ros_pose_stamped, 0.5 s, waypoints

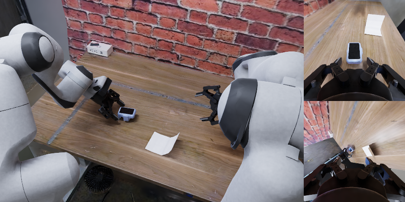R 540 -81 213, 10 81 -58, -56 -44 -70, 85. L 556 280 36, 11 -70 -71, -99 -16 1, 85. Camera -221 -169 981, 67 25 -70, 35 -94 0
right_pose: {position: {x: 0.5404, y: -0.0809, z: 0.2128}, orientation: {x: -0.842, y: 0.285, z: 0.091, w: 0.448}}
right_gripper: {position: 0.0847}
left_pose: {position: {x: 0.5559, y: 0.2803, z: 0.0356}, orientation: {x: 0.703, y: -0.598, z: 0.290, w: 0.251}}
left_gripper: {position: 0.0847}

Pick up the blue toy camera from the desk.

right_pose: {position: {x: 0.5406, y: -0.0810, z: 0.2130}, orientation: {x: -0.842, y: 0.286, z: 0.093, w: 0.447}}
left_pose: {position: {x: 0.5543, y: 0.2797, z: 0.0377}, orientation: {x: 0.703, y: -0.599, z: 0.289, w: 0.252}}
left_gripper: {position: 0.0810}
